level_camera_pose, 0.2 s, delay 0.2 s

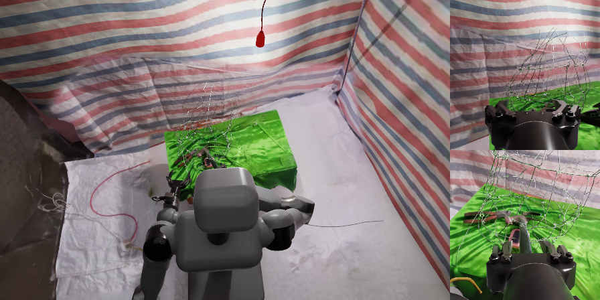R -83 1337 590, -29 66 70, 89 -9 45, 55. L -267 1258 532, 9 27 96, 100 0 -9, 88. Camera 1480, -2 89 46, 100 2 0
R479834398471566570589491545055 L433814383509527596600500491088

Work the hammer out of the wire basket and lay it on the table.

R479842399471566570588490546055
